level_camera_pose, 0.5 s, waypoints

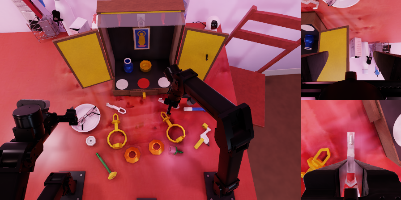R 105 807 368, -14 99 6, 35 0 94, 12. L -312 636 259, -1 64 77, -100 -1 -1, 86. Camera 861, 2 90 43, 100 -2 0
R526702342486599506535500594012 L422659315499564577400499499086

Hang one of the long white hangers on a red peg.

R526699342487599509533495594000
